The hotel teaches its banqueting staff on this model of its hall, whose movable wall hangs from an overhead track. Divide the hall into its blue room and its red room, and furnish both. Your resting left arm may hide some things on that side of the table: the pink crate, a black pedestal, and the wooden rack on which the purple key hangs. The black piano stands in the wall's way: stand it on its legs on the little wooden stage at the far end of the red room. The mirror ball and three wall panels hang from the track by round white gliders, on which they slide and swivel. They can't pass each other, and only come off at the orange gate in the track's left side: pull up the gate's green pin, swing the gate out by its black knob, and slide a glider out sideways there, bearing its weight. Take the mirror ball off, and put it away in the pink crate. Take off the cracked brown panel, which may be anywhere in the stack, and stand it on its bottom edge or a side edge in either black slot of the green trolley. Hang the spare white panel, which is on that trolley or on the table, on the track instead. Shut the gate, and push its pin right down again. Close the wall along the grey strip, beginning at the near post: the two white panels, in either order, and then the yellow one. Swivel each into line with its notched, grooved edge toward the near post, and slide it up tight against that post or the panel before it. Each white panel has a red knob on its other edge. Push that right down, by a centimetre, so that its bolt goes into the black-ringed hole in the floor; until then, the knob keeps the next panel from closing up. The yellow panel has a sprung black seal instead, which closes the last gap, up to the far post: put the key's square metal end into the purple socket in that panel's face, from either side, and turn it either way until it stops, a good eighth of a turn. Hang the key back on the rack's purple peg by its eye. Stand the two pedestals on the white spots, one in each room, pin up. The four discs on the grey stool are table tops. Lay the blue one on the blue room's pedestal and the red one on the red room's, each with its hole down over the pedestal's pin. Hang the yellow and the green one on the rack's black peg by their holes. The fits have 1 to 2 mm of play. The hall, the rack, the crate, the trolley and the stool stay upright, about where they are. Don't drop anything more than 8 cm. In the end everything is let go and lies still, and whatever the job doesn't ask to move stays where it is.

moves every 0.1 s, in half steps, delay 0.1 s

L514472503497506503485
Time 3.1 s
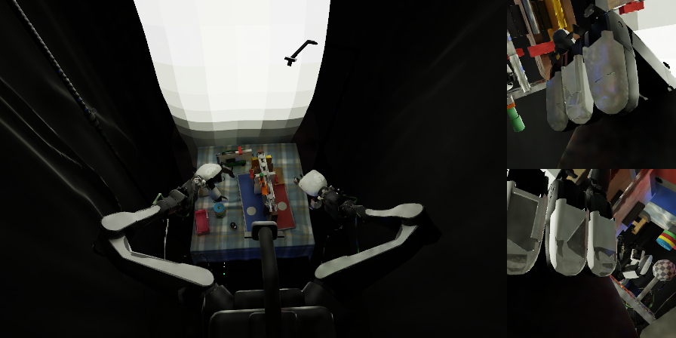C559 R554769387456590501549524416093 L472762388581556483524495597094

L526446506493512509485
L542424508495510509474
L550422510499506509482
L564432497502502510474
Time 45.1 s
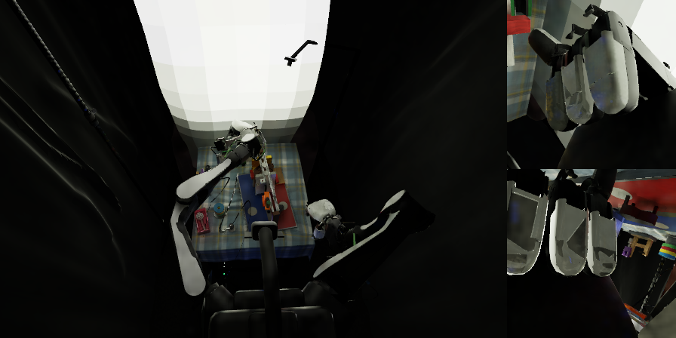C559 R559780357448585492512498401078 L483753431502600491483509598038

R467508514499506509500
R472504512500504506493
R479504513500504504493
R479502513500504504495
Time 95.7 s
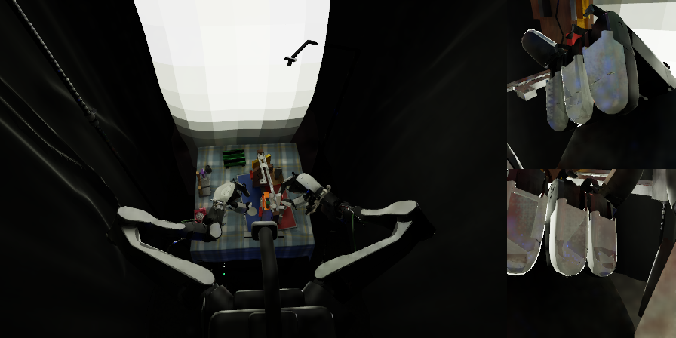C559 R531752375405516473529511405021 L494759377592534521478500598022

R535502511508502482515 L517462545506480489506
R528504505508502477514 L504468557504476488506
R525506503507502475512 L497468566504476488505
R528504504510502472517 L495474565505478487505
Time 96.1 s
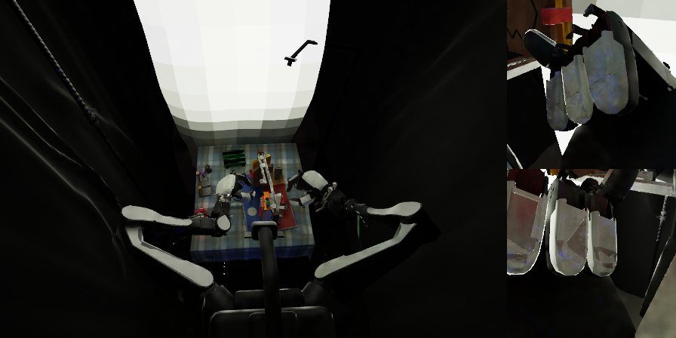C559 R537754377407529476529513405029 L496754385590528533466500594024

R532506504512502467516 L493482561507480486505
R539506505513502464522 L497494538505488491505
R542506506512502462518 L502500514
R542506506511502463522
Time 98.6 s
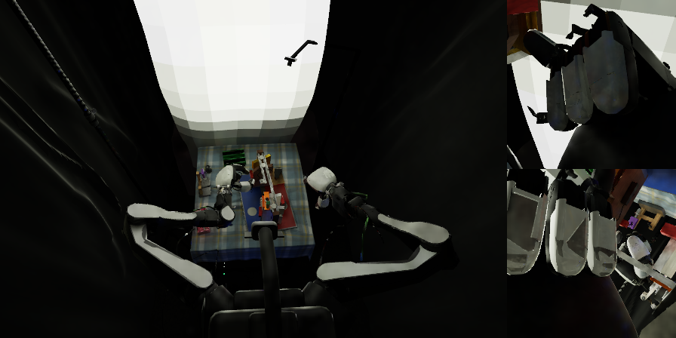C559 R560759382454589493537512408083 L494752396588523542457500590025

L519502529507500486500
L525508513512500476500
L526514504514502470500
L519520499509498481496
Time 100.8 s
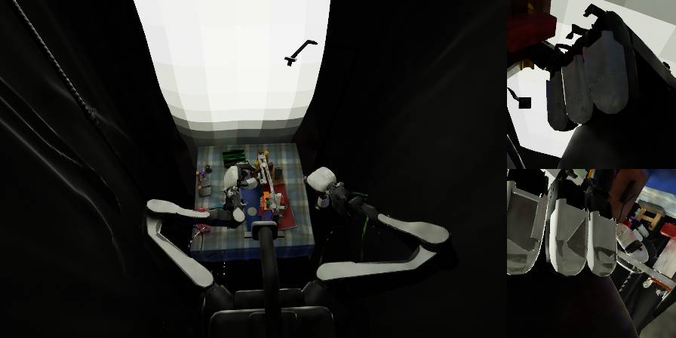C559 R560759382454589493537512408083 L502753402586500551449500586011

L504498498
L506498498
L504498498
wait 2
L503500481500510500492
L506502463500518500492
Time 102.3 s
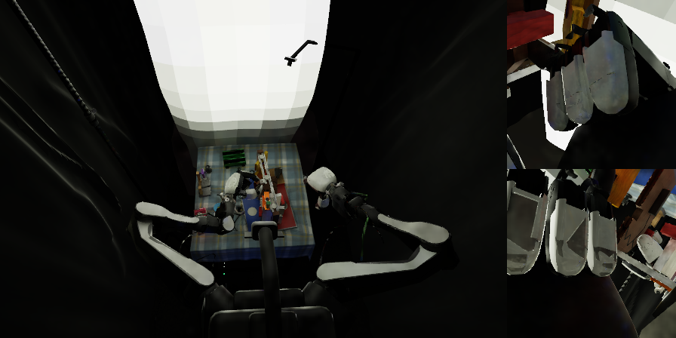C559 R560759382454589493537512408083 L505753387597500525475500597011

L499500477500512500492
L498500479498508501492
L499498481498506501492
L498498479500506500492
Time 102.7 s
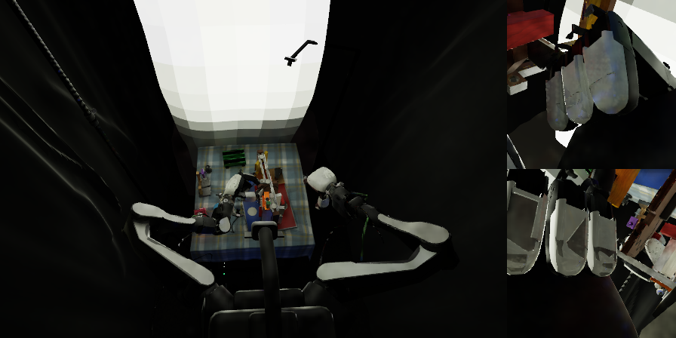C559 R560759382454589493537512408083 L506753384598500517483500598011

L499498481499506498492
L499500481499506498492
L498498486
L496498491
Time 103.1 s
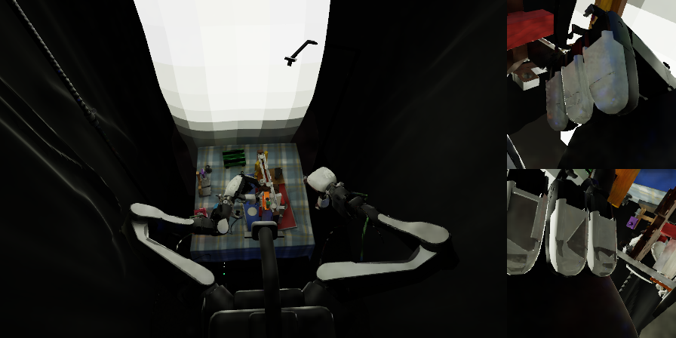C559 R560759382454589493537512408083 L506753381599500512488501599011

L496498495
L497498497
L495498498
L495498498
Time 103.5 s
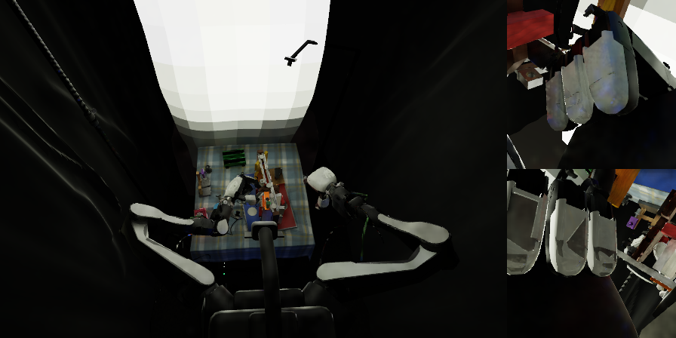C559 R560759382454589493537512408083 L506753380599500512488501599011

L496498500
L496498502
L496500502
L496500502
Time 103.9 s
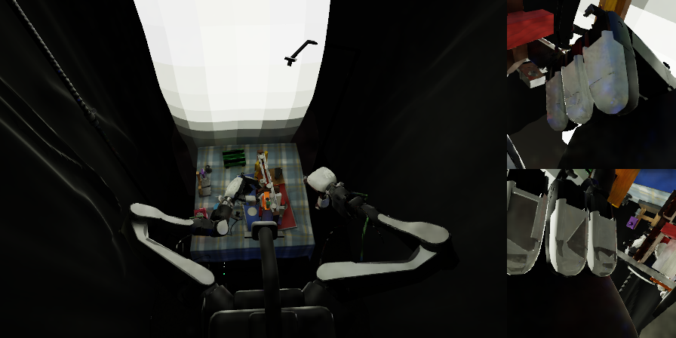C559 R560759382454589493537512408083 L506753379599500512488501599011

hold
hold
L489498500507496506492
L480498498514490512492
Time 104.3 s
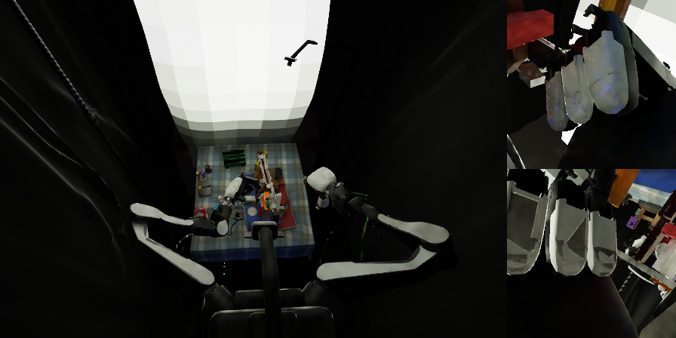C559 R560759382454589493537512408083 L506753379599501512488500599011

L471500493511478511492
L465502489504468505492
L456502484501470502492
L453502481500478500492
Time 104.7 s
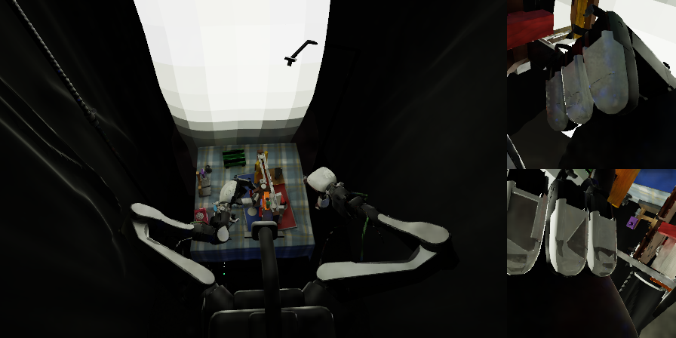C559 R560759382454589493537512408083 L500753378596505527473494596011

L440502486501484502492
L427498491502488504492
L427486517503494512492
L430474540502496521492
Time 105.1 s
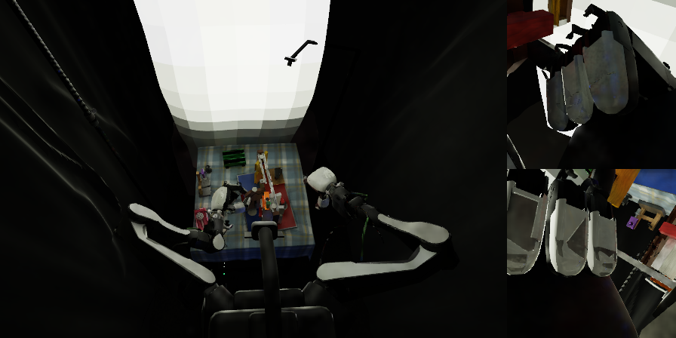C559 R560759382454589493537512408083 L491753375594505535466495594011

L435466551505496522492
L452466566508498514492
L468476579506502510492
L477484590506502510492
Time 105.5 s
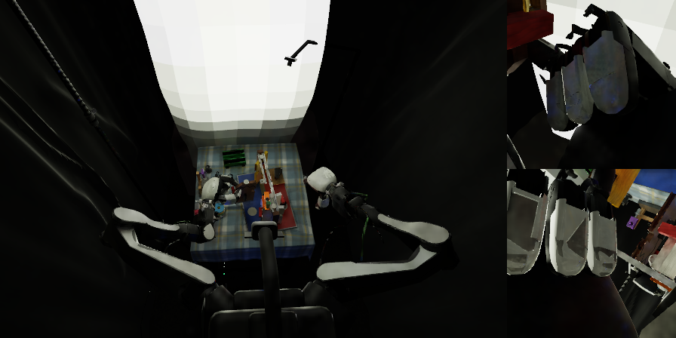C559 R560759382454589493537512408083 L483748384593514533468491594011

L482488562505500507492
L481486562504498505492
L481488569502502506492
L476484584504502505492
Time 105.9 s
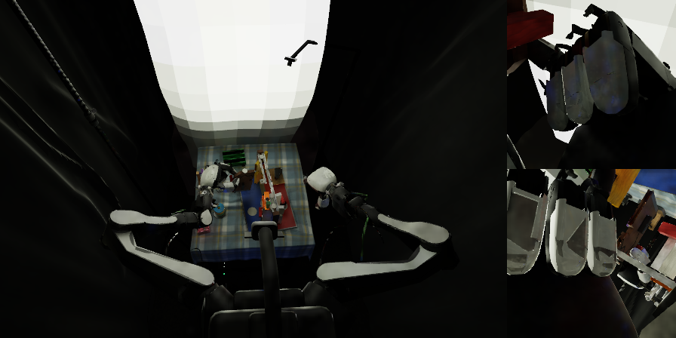C559 R560759382454589493537512408083 L482747395594517530472488595011

L476488562506498504492
L483490563503498503492
L493492572
L497488586499502503492
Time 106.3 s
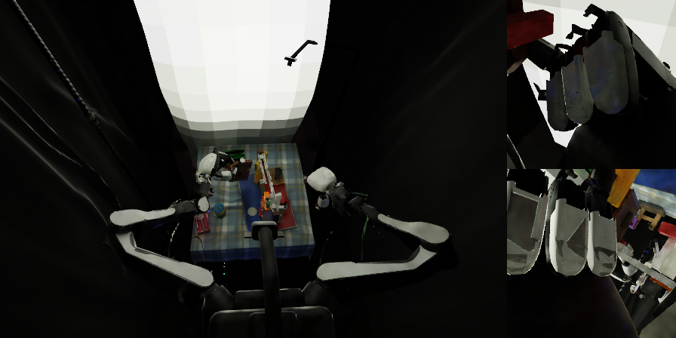C559 R560759382454589493537512408083 L479745405594518530473486595011

L493488561
L498488562500500500492
L501490571
L505488585499502498492
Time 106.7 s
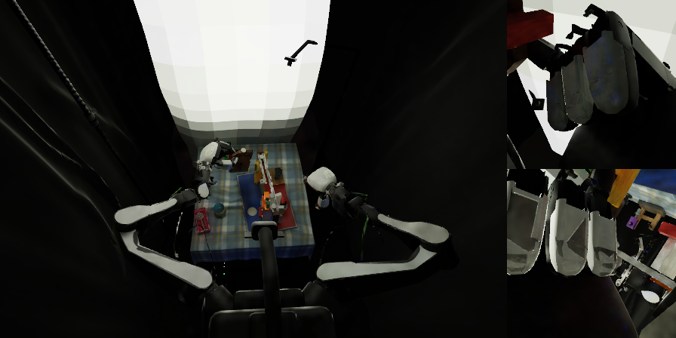C559 R560759382454589493537512408083 L480743417594519527475487596011

L503490559
L491500560
L479508569498498496492
L469512582
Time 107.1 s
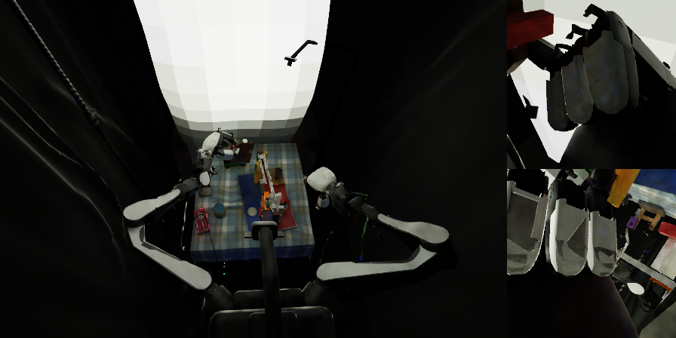C559 R560759382454589493537512408083 L481743429596517524478489597011

L477508559
L476504551500496500492
L479496548498498496492
L475498549
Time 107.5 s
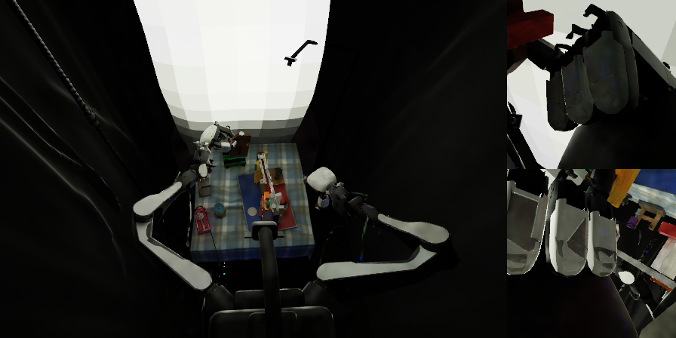C559 R560759382454589493537512408083 L477744437596516524477490597011

L477496544497496499492
L481496536
L484494528
L487502521
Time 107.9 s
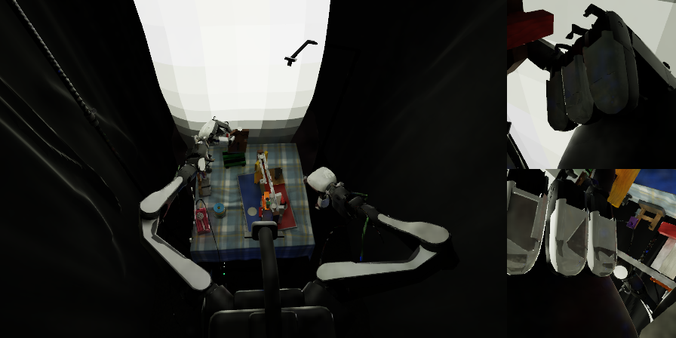C559 R560759382454589493537512408083 L475745443596516524477492597011

L490506513
L491512510
L491514510499498498492
L489514511
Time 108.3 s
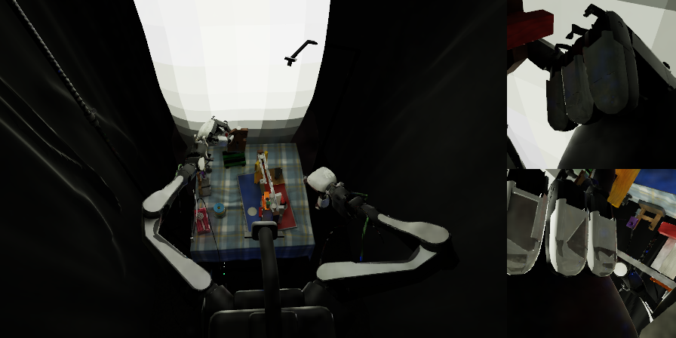C559 R560759382454589493537512408083 L475746445596516524477492597011

L489510509
L490504508
L490498506
L490494506
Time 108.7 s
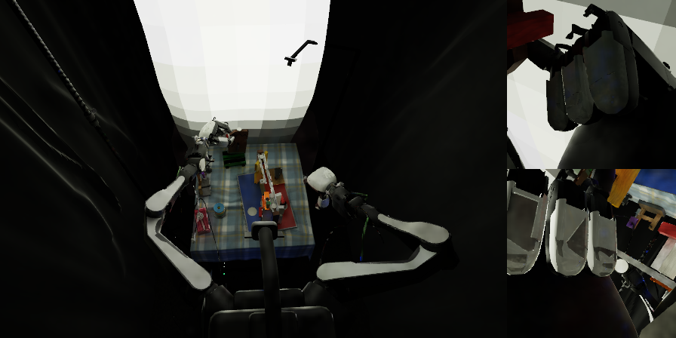C559 R560759382454589493537512408083 L475748445596516523478493597011

L490494506
L490494506
L492496506
L493496505
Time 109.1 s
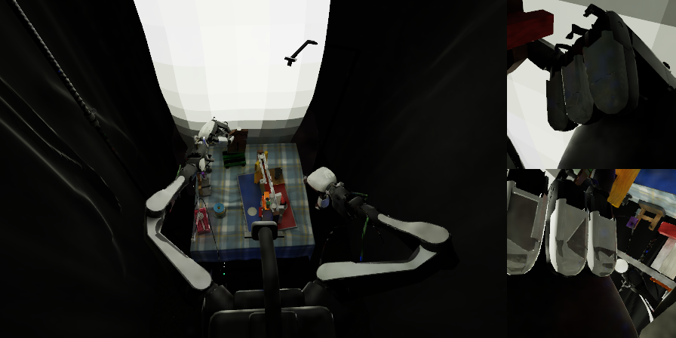C559 R560759382454589493537512408083 L474748446596516524477492597011

L496498502
hold
hold
hold
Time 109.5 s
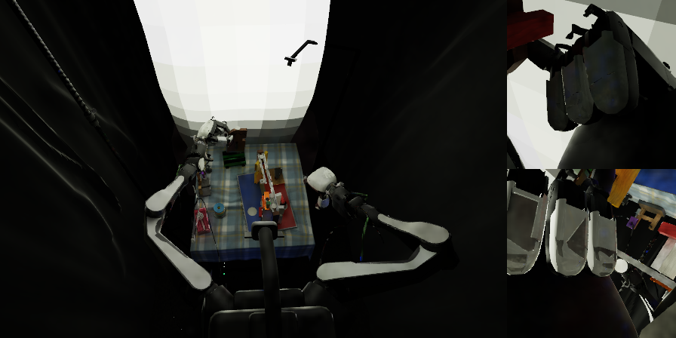C559 R560759382454589493537512408083 L473748446596515525476492597011

hold
L497502499500496500492
L493504499500492500492
L495506498
L499512498
L500516500
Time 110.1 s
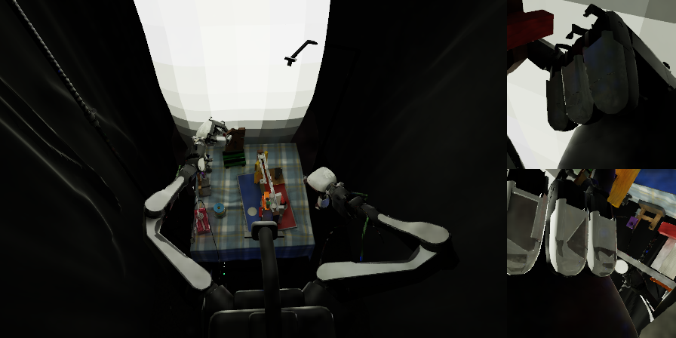C559 R560759382454589493537512408083 L472748447595515529472492596011

L502516499
L500512500
L502510499
L502508499
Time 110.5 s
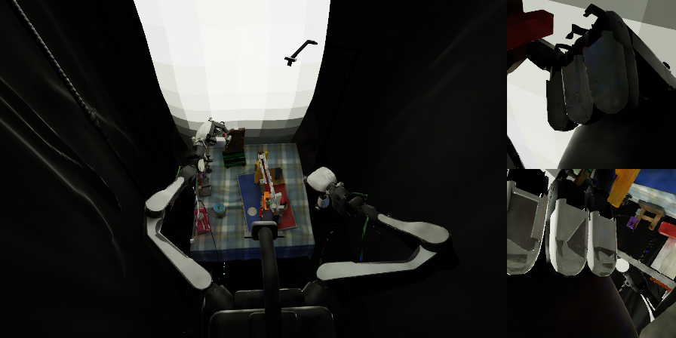C559 R560759382454589493537512408083 L471749447595514529472492596011

L502508499
L502508499
L501508497
L503506497
L503504497
hold
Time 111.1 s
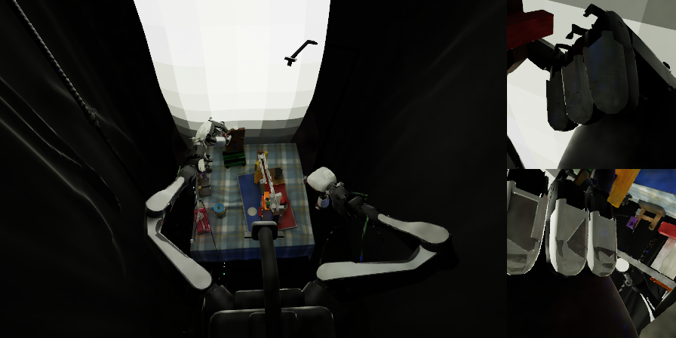C559 R560759382454589493537512408083 L471749447595514529472492596011

hold
L502492499
L502484499
L504488494
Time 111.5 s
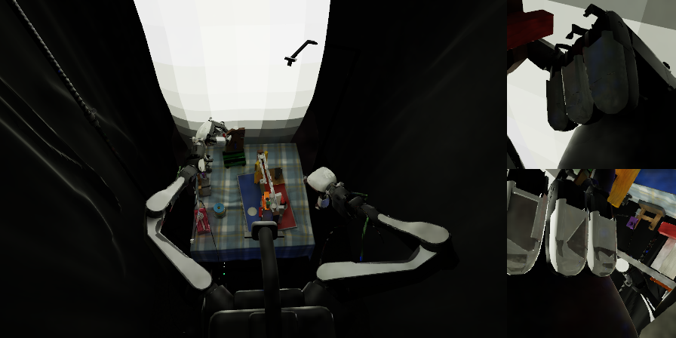C559 R560759382454589493537512408084 L472749447594515529472491596011

L502494490
L500500494
L496504500
L496508502
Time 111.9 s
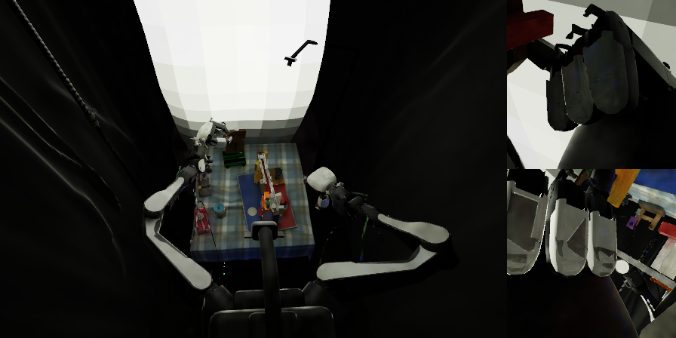C559 R560759382454589493537512408084 L472749446595516528473491596011

L500510500
L500506500
hold
hold
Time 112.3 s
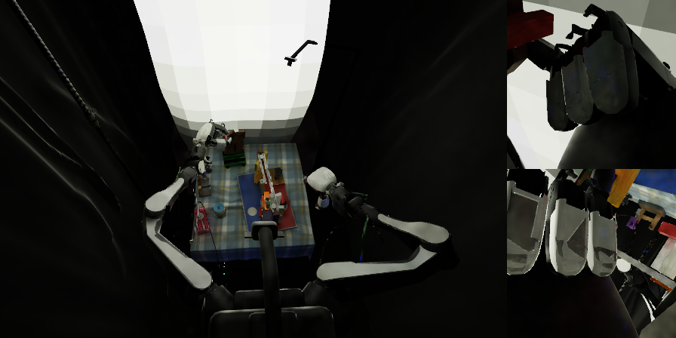C559 R560759382454589493537512408084 L472751445594516529473491596011

hold
L498502501502500495492
L496508500501500493492
L494512500
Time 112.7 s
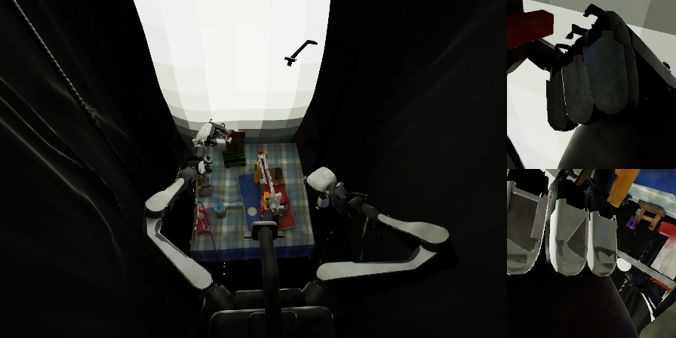C559 R560759382454589493537512408084 L472751445595513528473492596011

L492512501501498497492
L491512499502500495492
L491510499
L494506500
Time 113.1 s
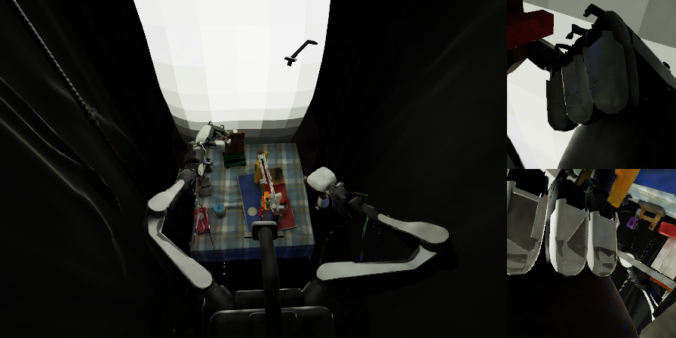C559 R560759382454589493537512408084 L471753445595510528472492596011

hold
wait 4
L499500503500498500527
L499500503500498500527
L490494498498500510520
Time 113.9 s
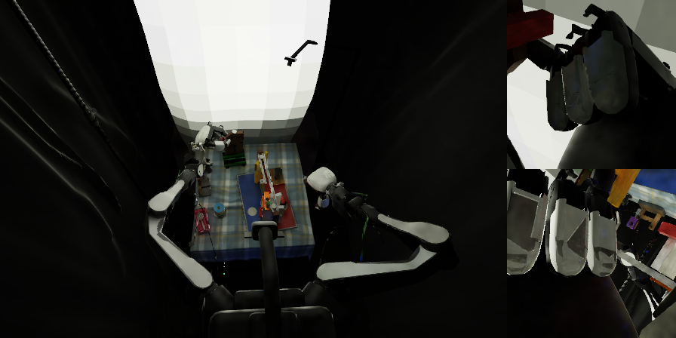C559 R560759382454589493537512408084 L470753446595509529471492595019

L481490491495500519513
L459488485494498516509
L440490480495498513506
L461476469494502518506
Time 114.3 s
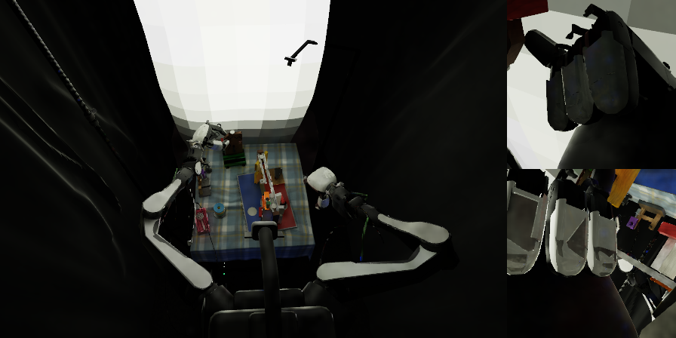C559 R560759382454589493537512408084 L466751444594519529472491596027

L489456459496506521506
L525454442498510512506
L538468430499512509506
L542486424498512510505
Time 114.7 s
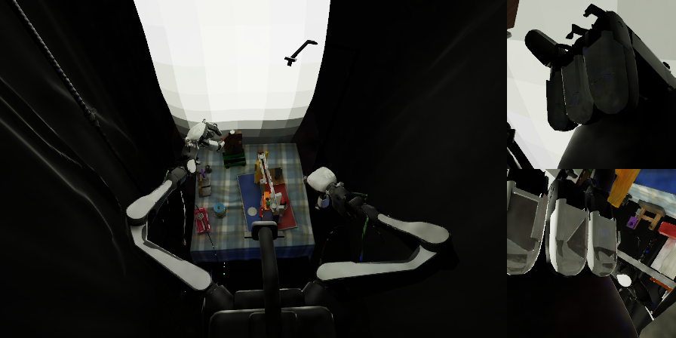C559 R560759382454589493537512408084 L464745437591532527476488596029

L539492423495508509506
L537492422497506508505
L534492421497504508505
L523496447
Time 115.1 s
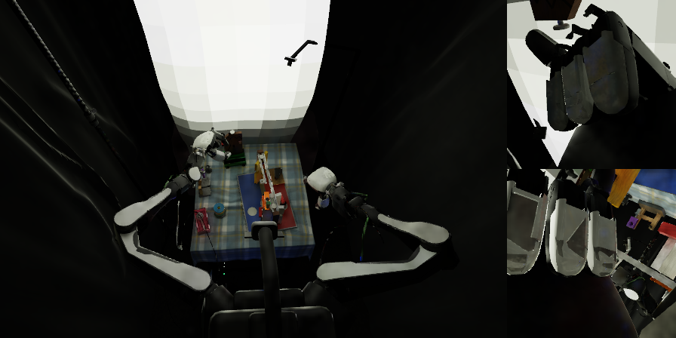C559 R560759382454589493537512408084 L471745423589540522481490598031

L525492446497504503505
L526490437499504507505
L534484425497504508505
L525490446497504503500
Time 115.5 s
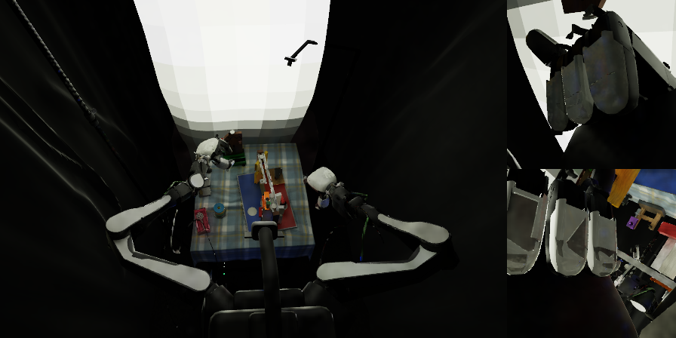C559 R560759382454589493537512408084 L476744413587544520482490598032

L528486447497506503505
L527488439497504508505
L533480428497506508505
L528486447498506505500
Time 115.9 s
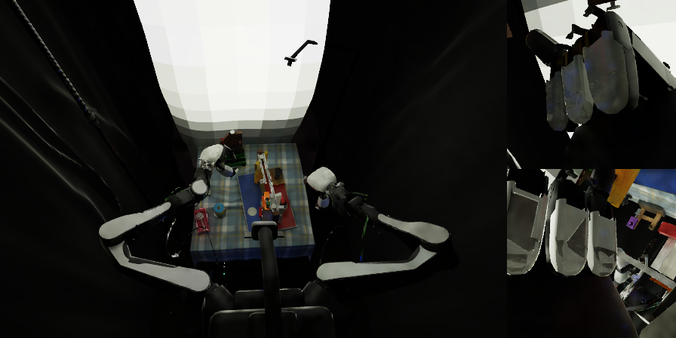C559 R560759382454589493537512408084 L480742403585549518484491598033

L528486447499506503505
L528488436497504508505
L531486424496504510500
L530486446497506503500
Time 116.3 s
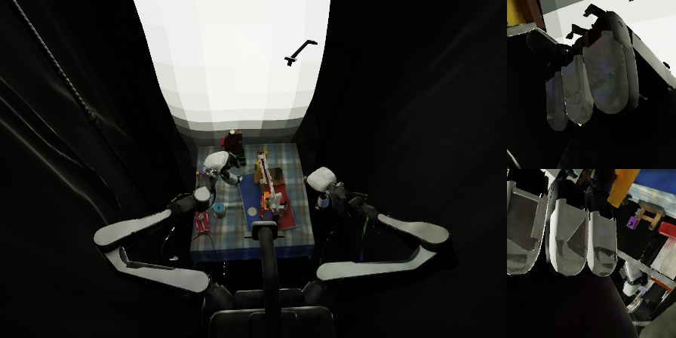C559 R560759382454589493537512408084 L484740392583554515487492599034

L530486446497506503505
L526486437497504508505
L532482426498506510500
L528486447498506505500
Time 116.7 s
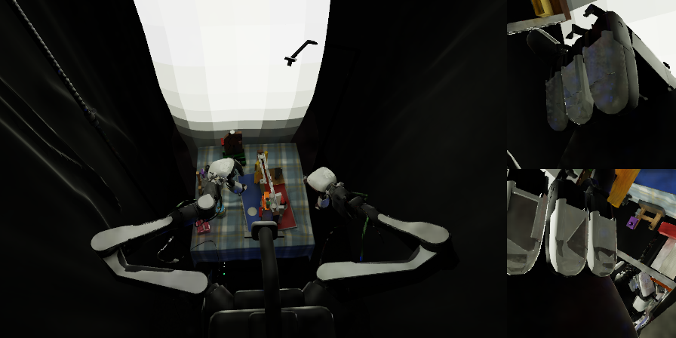C559 R560759382454589493537512408084 L488738382580559512489494599035

L528486447498506505505
L527484439497506508505
L536480424497508508500
L530484446498508505500
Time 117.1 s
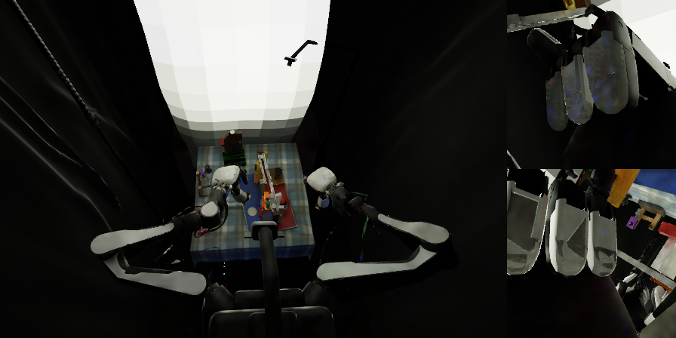C559 R560759382454589493537512408084 L492735372577563510491496599036

L528486447498508505500
L524486449498506505500
L525486446498506505500
L523488451498508505500
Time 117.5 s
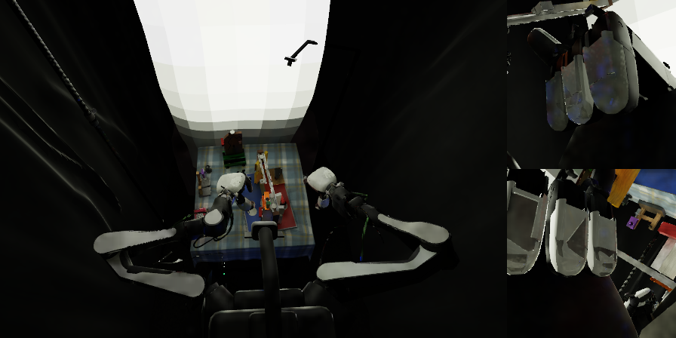C559 R560759382454589493537512408084 L496733363575566507493498600036

L519490462498508505500
L515492468500506504505
L513494473500504504505
L512498476500504504500
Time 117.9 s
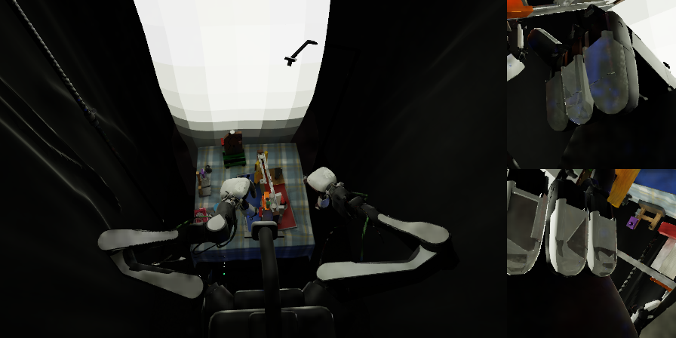C559 R560759382454589493537512408084 L498731357573568504495499600037

L510498478499506503500
L508498477499506503500
L507498480
L506498482
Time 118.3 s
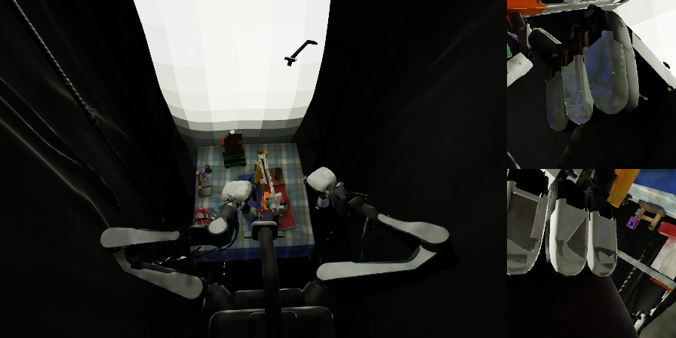C559 R560759382454589493537512408084 L499730353572569503497499600037

L505500487
L503500492
L502502495
L502502495
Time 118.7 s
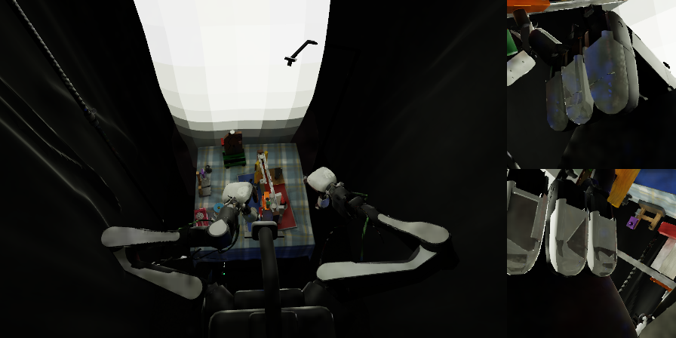C559 R560759382454589493537512408084 L500730352572569503497499600038

L502502495
L502502495
L502502495
hold
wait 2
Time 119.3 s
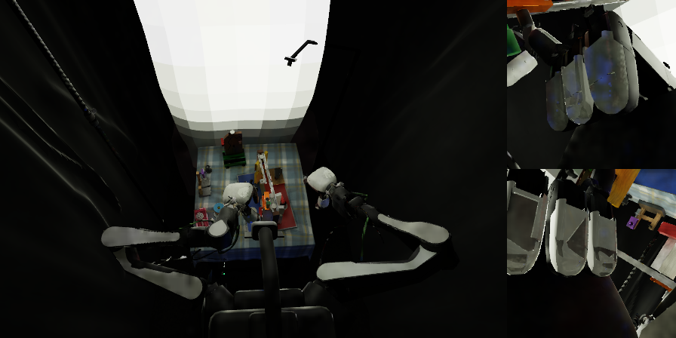C559 R560759382454589493537512408084 L500730351572570502498499600038

hold
L516504513
L530508524499500503500
L528508521
L527508517
L526506515
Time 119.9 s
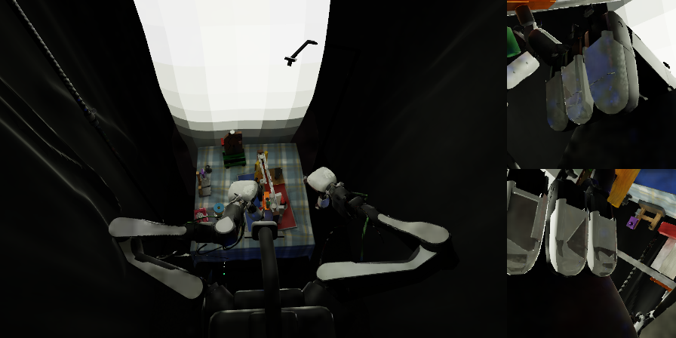C559 R560759382454589493537512408084 L504731354571570501499500600038

L522506517
L521506513
L515504511
L514508507
